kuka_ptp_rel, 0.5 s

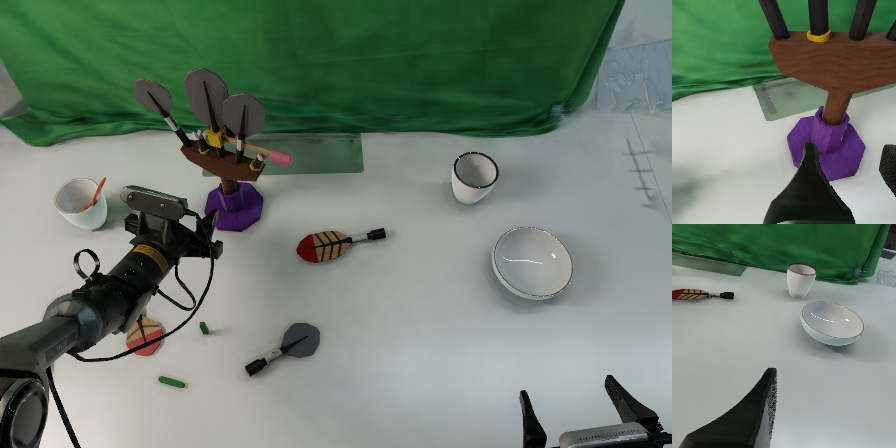R joints 2 1 1 -3 16 -9, 175 -281 142, 94 7 -32, 12 -98 14, 99. L joints -7 103 -45 25 -31 -15, 461 210 107, 85 -28 -44, -32 -95 -2, 46. Camera 12 15 824, 51 -2 -86, -1 -100 2

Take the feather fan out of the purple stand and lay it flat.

L: PTP_REL {A1 -0.28, A2 1.42, A3 -1.42, A4 -0.40, A5 -0.11, A6 0.47}
L: GRIP(44.7)
